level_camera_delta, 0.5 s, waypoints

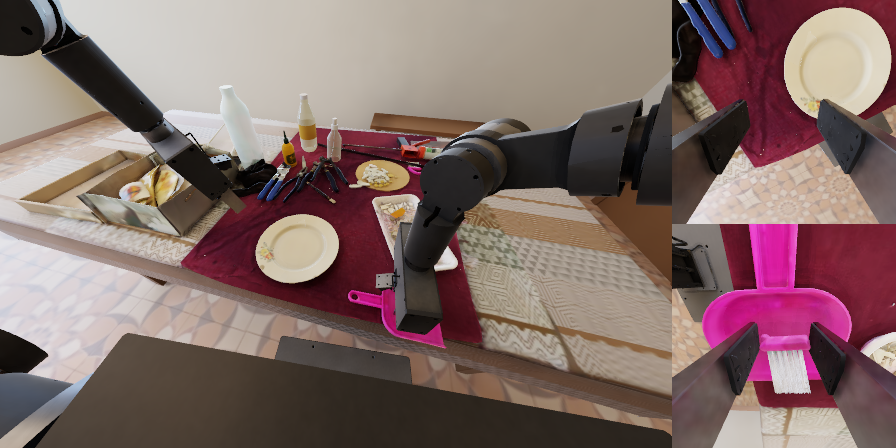R 136 405 140, 9 100 -2, 18 0 98, 41. L -234 278 317, 18 97 19, 73 0 -69, 57. Base. Head 8 49. Camera 438, 0 75 66, 100 0 0

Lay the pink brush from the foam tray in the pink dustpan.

R499505502500500500492 L500500500
